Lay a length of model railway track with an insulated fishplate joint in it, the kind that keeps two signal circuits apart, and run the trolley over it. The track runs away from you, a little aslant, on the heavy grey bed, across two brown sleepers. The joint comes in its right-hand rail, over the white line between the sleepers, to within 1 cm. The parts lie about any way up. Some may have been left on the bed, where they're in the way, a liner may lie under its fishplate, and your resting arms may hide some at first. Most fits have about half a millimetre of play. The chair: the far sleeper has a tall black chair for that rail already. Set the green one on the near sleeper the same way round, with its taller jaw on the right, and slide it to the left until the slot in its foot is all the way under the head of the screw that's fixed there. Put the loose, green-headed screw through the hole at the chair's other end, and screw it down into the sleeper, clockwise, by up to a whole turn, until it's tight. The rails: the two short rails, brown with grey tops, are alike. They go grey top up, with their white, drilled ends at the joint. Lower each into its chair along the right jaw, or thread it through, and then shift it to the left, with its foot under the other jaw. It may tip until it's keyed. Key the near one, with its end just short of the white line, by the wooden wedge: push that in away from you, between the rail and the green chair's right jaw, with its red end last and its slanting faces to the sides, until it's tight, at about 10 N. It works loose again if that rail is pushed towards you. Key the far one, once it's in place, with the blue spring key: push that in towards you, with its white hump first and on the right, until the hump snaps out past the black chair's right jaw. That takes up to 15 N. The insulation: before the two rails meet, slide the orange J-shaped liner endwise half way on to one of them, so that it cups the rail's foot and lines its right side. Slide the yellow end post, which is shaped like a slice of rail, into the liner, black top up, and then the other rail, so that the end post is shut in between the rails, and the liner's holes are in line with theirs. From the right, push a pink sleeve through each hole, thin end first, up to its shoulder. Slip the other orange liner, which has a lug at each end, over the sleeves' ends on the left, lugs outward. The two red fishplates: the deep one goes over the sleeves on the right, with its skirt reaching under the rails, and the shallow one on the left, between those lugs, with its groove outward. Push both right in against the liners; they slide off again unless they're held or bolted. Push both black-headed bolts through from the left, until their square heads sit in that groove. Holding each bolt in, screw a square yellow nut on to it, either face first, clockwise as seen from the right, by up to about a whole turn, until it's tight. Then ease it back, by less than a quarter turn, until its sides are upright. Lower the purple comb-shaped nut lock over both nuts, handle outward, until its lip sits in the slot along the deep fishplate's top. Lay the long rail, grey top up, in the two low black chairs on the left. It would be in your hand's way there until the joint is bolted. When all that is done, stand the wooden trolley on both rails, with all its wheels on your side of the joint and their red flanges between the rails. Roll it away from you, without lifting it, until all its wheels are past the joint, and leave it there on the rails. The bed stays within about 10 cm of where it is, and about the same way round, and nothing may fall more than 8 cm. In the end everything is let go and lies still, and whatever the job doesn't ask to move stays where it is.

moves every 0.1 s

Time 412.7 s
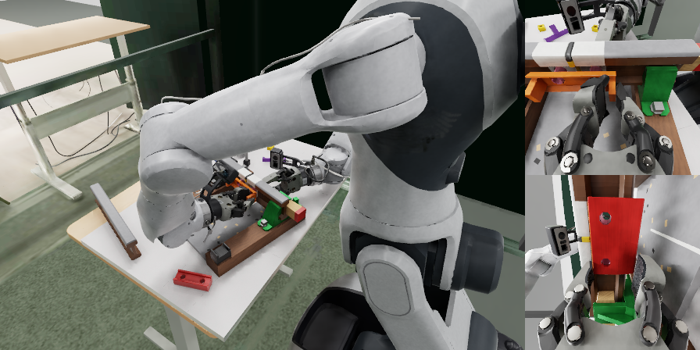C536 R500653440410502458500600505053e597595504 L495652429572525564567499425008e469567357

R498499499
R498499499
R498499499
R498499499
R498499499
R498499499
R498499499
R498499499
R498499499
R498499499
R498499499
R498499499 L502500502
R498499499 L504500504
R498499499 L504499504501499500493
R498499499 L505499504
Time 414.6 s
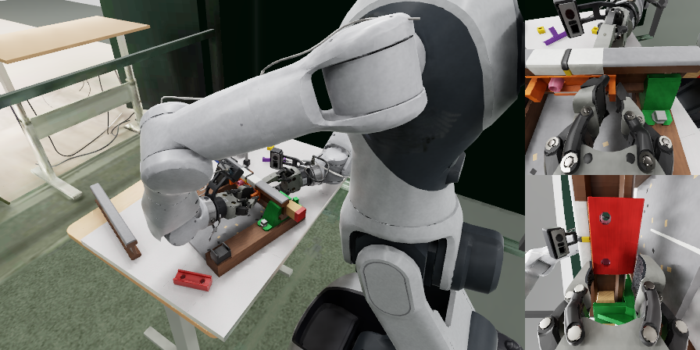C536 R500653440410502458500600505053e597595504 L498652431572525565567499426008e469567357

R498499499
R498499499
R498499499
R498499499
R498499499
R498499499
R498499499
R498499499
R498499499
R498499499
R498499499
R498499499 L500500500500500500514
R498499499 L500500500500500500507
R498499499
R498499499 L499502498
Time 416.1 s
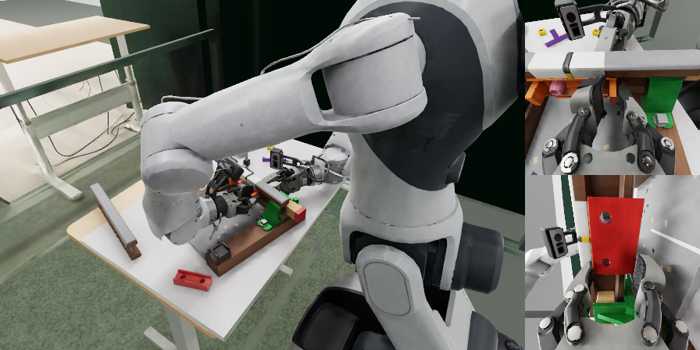C536 R500653440409502458500600505053e597595504 L498652432572524565567499426015e469567357

R498499499 L499501498
R498499499 L500501498
R498499499 L500501498
R498499499 L499501498
R498499499 L499501499
R498499499 L499502499
R498499499 L499502499
R498499499 L499501499
R498499499 L499501498
R498499499 L499501498
R498499499 L499501499
R498499499 L499501499
R498499499 L499501498
R498499499 L499501498
R498499499 L499501499
R498499499 L499501499
R498499499 L499501498
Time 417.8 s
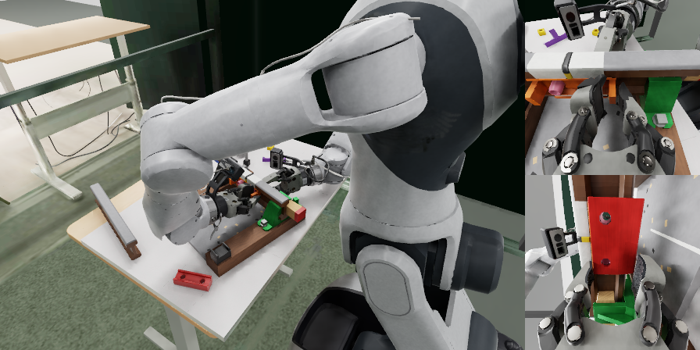C536 R500653440410502458500600505053e597595504 L499652432572525565567499426015e469566357

R498499499 L494500494
R498499499 L489498489
R498499499 L482494484499501502532
R498499499 L478489481498502504532
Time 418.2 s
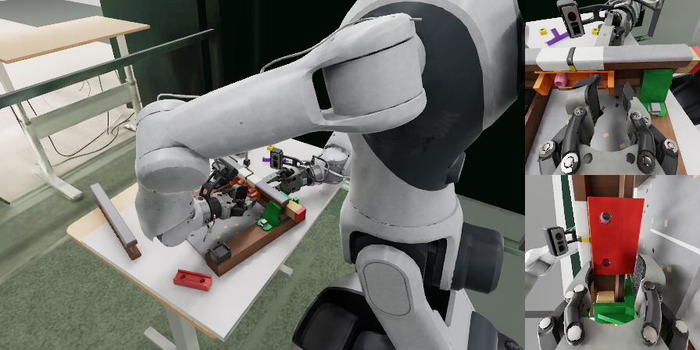C536 R500653440410502458500600505053e597595504 L494649427573526564566500425034e468563355

R498499499 L485482488496504509520
R498499499 L494477494494507514505
R498499499 L498471499495509516500
R498499499 L497471499495509516500
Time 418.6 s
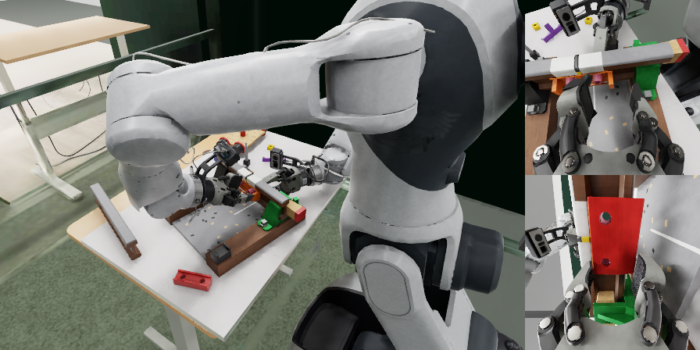C536 R500653440410502458500600505053e597595504 L492641425572545553557505418046e464548350

R498499499 L497473497494509516500
R498499499 L496476495494509516500
R498499499 L492478491495509516500
R498499499 L489481488495509516500
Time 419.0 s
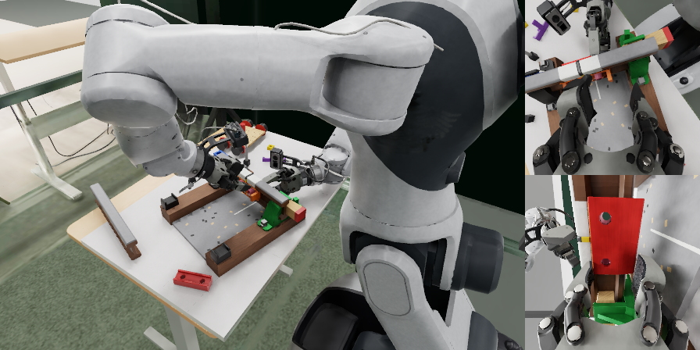C536 R500653440410502458500600505053e597595504 L490632422565565539544510411046e463533347

R498499499 L483487480495508515500
R498499499 L479491474495507513500
R498499499 L481496476496504510500
R498499499 L481498477497504510500
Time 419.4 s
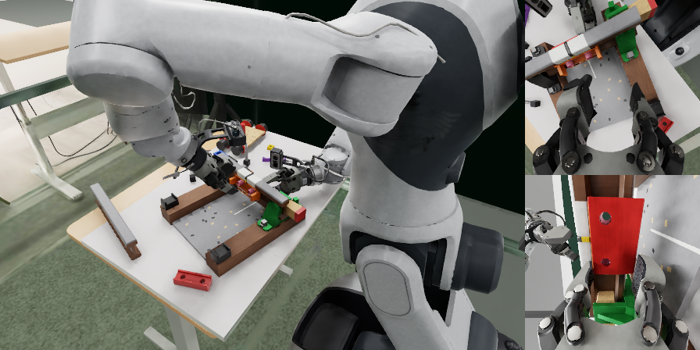C536 R500653440410502458500600505053e597595504 L483629413556578529533511406046e465524342

R498499499 L479500471496505511500e505480495
R498499499 L477500472496505511500e506479497
R498499499 L477501471495506511500
R498499499 L477500470495506511500
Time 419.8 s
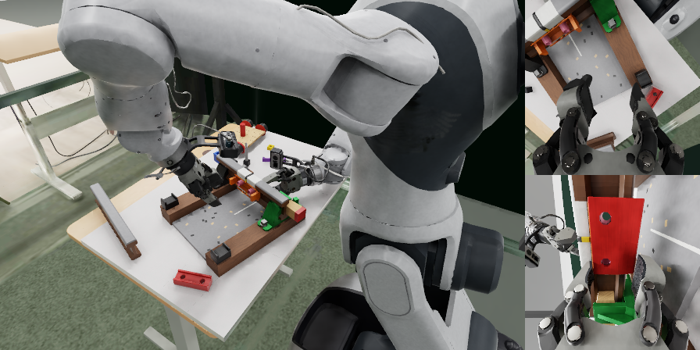C536 R500653440410502458500600505053e597595504 L474629402545587519523510403046e467517340

R498499499 L478500471496505510500
R498499499 L478501472496505510500
R498499499 L478502470496505511500e507485495
R498499499 L479501473496505511500e507485496
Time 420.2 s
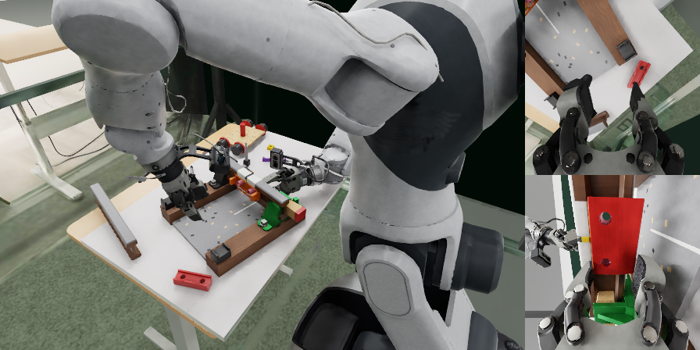C536 R500653440410502458500600505053e597595504 L465629390532594511514507401046e470512336

R498499499 L479507472495506512500
R498499499 L479513473495507514500
R498499499 L488510481496504509500
R498499499 L493514488496505509500
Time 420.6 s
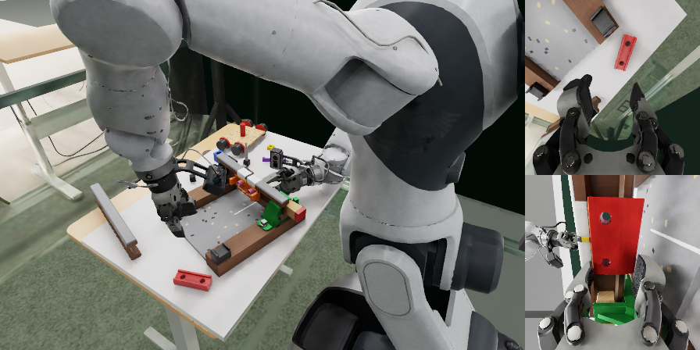C536 R500653440410502458500600505053e597595504 L457634382516599503504503400046e471511335

R498499499 L490521487494508514500
R498499499 L496530488493509514500
R498499499 L499534492494508514500
R498499499 L502534496494508513500e489517528
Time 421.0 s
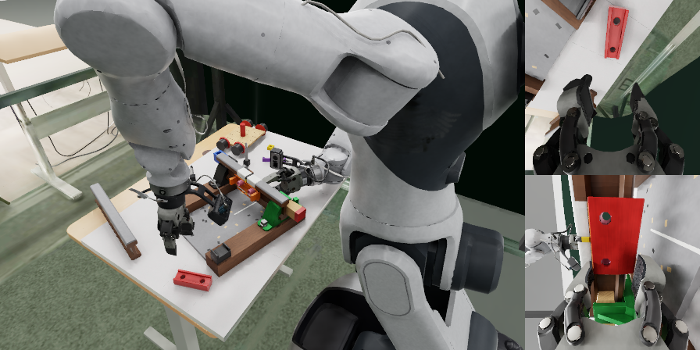C536 R500653440410502458500600505053e597595504 L454645378493600494493494400046e468515341

R498499499 L505531497495507510500e490517530
R498499499 L504526497495506508500
R498499499 L503515498497503504500
R498499499 L502512500498503504500
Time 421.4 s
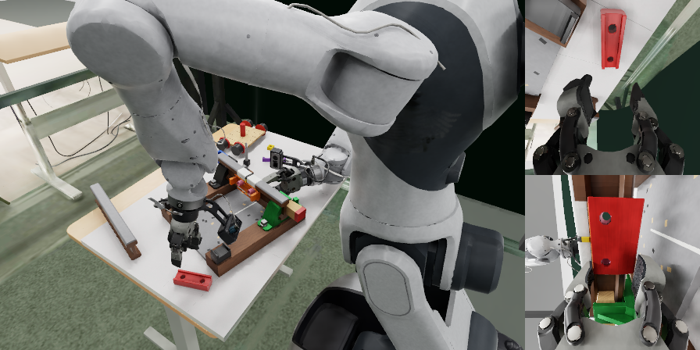C536 R500653440410502458500600505053e597595504 L455654378482598490487488402046e465521349

R498499499 L498513499498503506500
R498499499 L501513498498502504500
R498499499 L500510498498502503500
R498499499 L499509499498502503500
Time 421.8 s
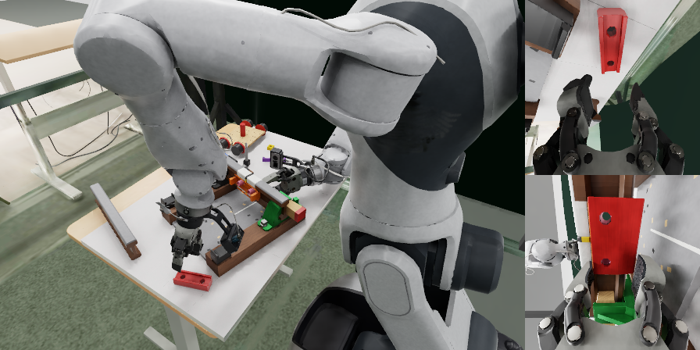C536 R500653440410502458500600505053e597595504 L455658378476596489484484402046e464526353

R498499499 L499508499499501503500
R498499499 L499508499499501503500
R498499499 L499508499499502503500e499506512
R498499499 L499506499499502503500e500505512
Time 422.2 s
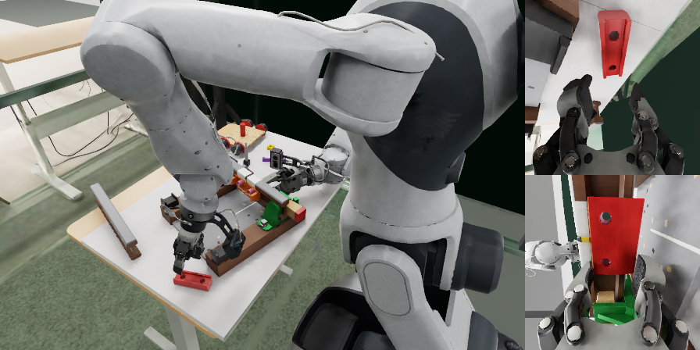C536 R500653440410502458500600505053e597595504 L455661378472595488483483403046e463528356

R498499499 L499503497
R498499499 L499502498
R498499499 L499501498
R498499499 L499501498
R498499499 L499500498
R498499499 L499500498
R498499499 L499500498
R498499499 L499500498
R498499499 L499501498
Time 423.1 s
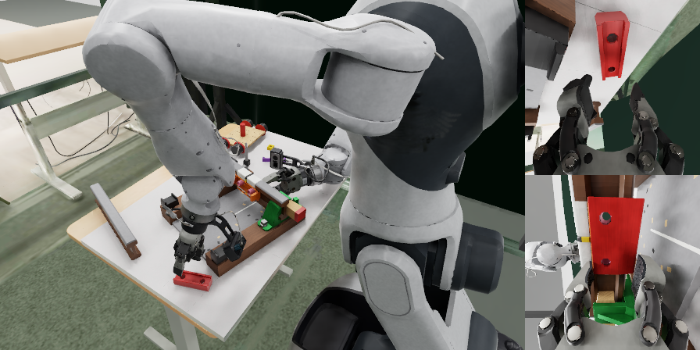C536 R500653440410502458500600505053e597595504 L455662378471595488482482403046e463529357

R498499499 L499500499
R498499499
R498499499
R498499499
R498499499 L497508499
R498499499 L495513499
R498499499 L496514499
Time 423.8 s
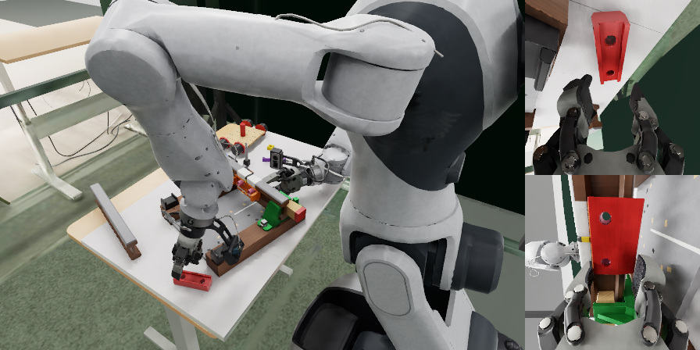C536 R500653440410502458500600505053e597595504 L453665377470595488483482403046e463531358

R498499499 L497511501
R498499499 L499507502
R498499499 L499506501
R498499499 L499506501
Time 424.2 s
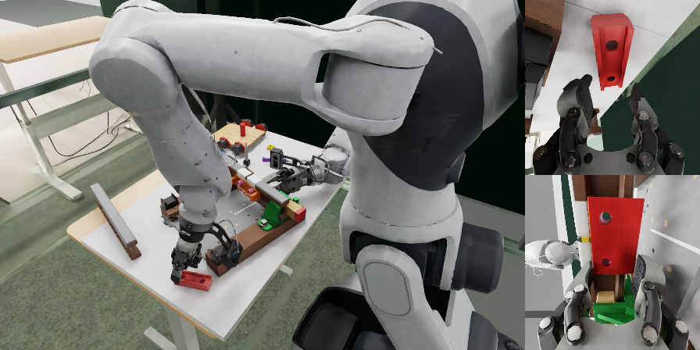C536 R500653440410502458500600505053e597595504 L452668377470595487483482403046e463534359

R498499499 L498507500
R498499499 L498508501
R498499499 L498508501
R498499499 L499505501
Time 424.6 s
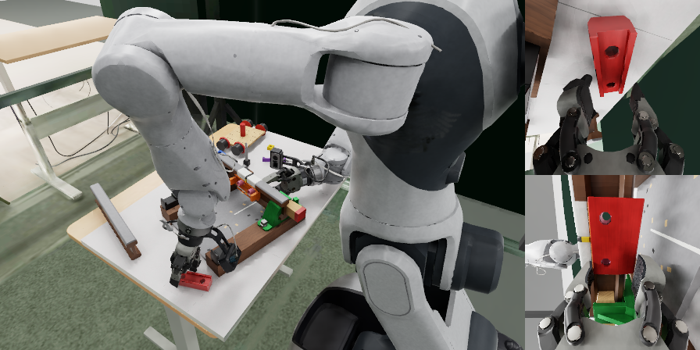C536 R500653440410502458500600505053e597595504 L452670377470595487483482403046e463536360

R498499499
R498499499
R498499499 L501500502500500500460
R498499499 L501500502500500500460
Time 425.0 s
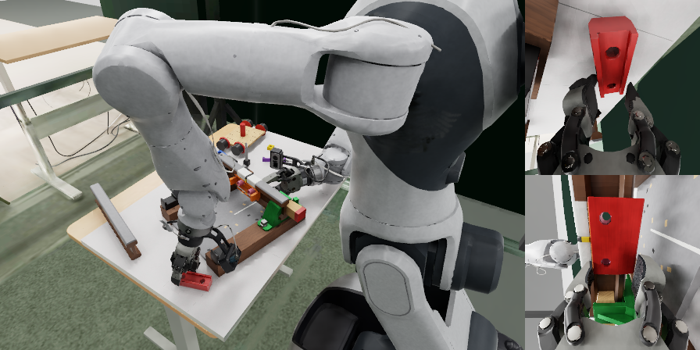C536 R500653440410502458500600505053e597595504 L452670377471595488483482403032e463536360

R498499499 L500500501500500500468
R498499499 L500500500500500500470
R498499499 L500500500500500500470
R498499499 L500500500500500500469
R498499499
R498499499
R498499499
R498499499
R498499499
R498499499
R498499499
R498499499
R498499499
R498499499
R498499499
R498499499
R498499499
R498499499
R498499499
R498499499 L500485500
R498499499 L500470500501501500490
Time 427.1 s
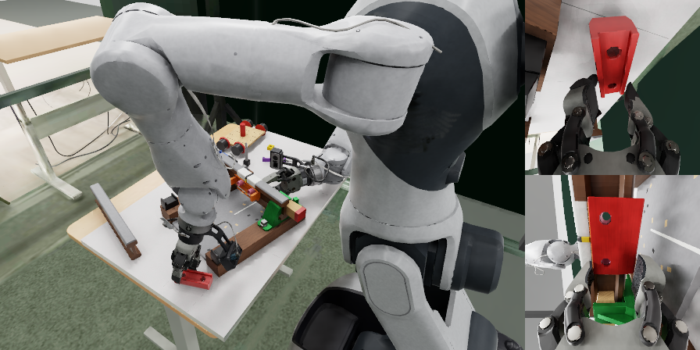C536 R500653440410502458500600505053e597595504 L452667377471595488482482403032e464532357

R498499499 L499454502508503496490
R498499499 L499445501513504492490
R498499499 L496440500515504493490
R498499499 L496439500515504493490
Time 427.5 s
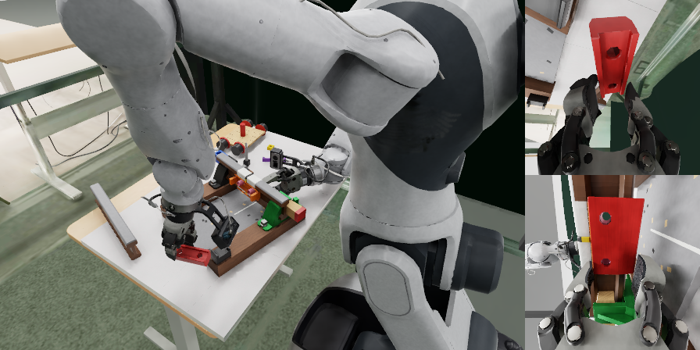C536 R500653440410502458500600505053e597595504 L453645378482598507474502403032e469512342

R498499499 L498441502515504492490e534449464
R498499499 L497441506516504493490e536455471
R498499499 L500450514515504493490
R498499499 L505460524515504492490
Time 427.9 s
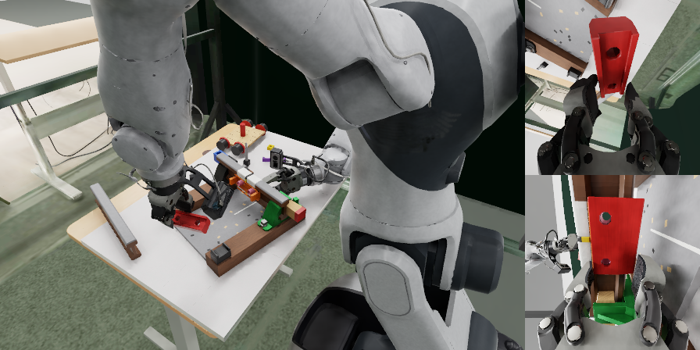C536 R500653440410502458500600505053e597595504 L455624383497595530470528409032e480497329

R498499499 L508476530513504493490
R498499499 L507488532511503495490
R498499499 L511492534511504494490
R498499499 L507496521506502496490
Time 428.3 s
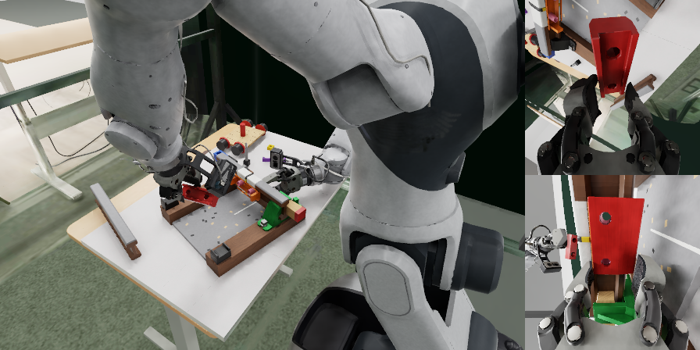C536 R500653440410502458500600505053e597595504 L459619396507589544468544416032e481499327

R498499499 L506499521506502497490e493504509
R498499499 L510499529508503496490e490507512
R498499499 L512500533508503495490
R498499499 L508500523506502496490
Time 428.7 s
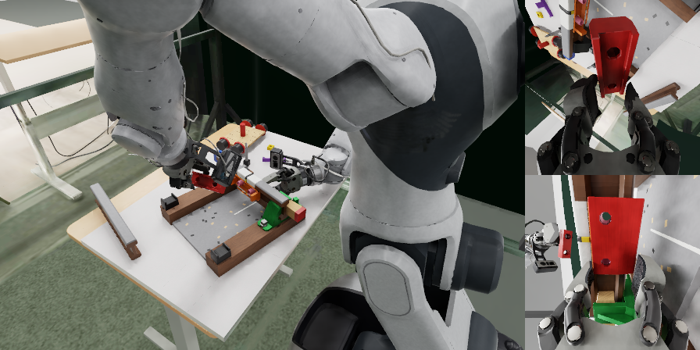C536 R500653440410502458500600505053e597595504 L463618407514584553468554422032e477502330

R498499499 L508500523506502496490
R498499499 L511500530508503495490
R498499499 L513500534508503495490
R498499499 L508501522505502497490
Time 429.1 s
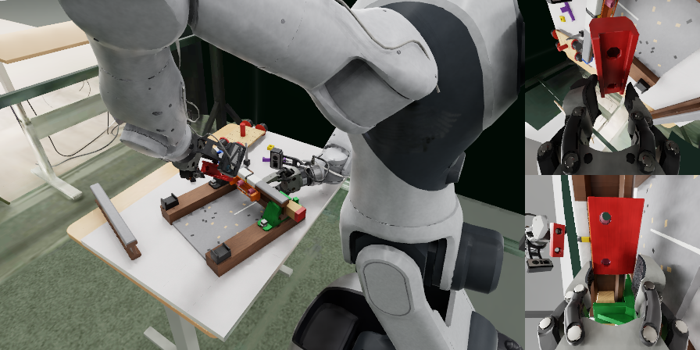C536 R500653440410502458500600505053e597595504 L467618418521577560470564429032e473507335

R498499499 L508502523506503496490
R498499499 L510503530509503494490
R498499499 L513505534510503494490
R498499499 L509505521506502496490e492510517
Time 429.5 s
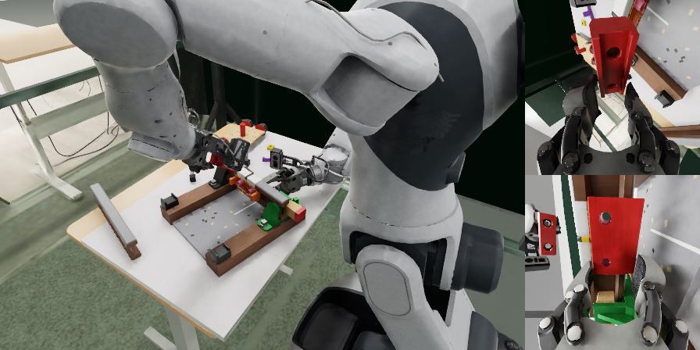C536 R500653440410502458500600505053e597595504 L472619429529567568472574439032e468514340

R498499499 L508512518507503495490e490518518
R498499499 L508519522512505493490
R498499499 L507519516509504494490
R498499499 L505525510508503494490
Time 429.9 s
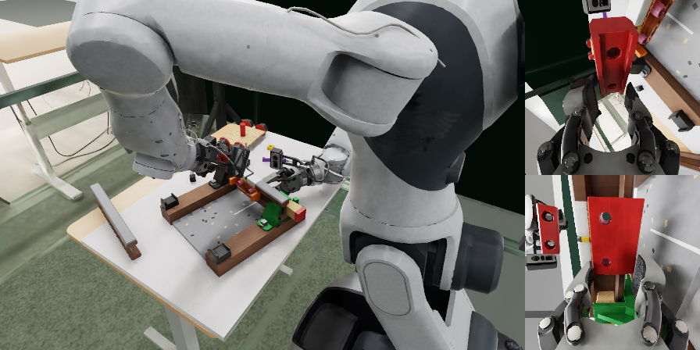C536 R500653440410502458500600505053e597595504 L474625437538554575475584452032e465524347

R498499499 L504529510513504492490
R498499499 L503527504508503493490
R498499499 L502529501507503494490
R498499499 L500528503511504494490
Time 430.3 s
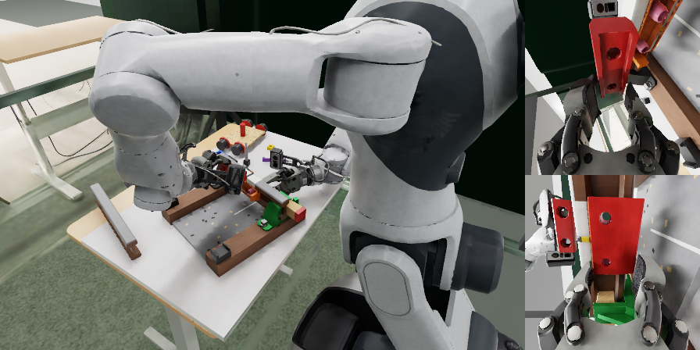C536 R500653440410502458500600505053e597595504 L475635439547537580482593467032e463541352

R498499499 L501534498508503494490
R498499499 L501521499504501497490e506535496
R498499499 L501516501504501498490e507532494
R498499499 L498513502506501497490
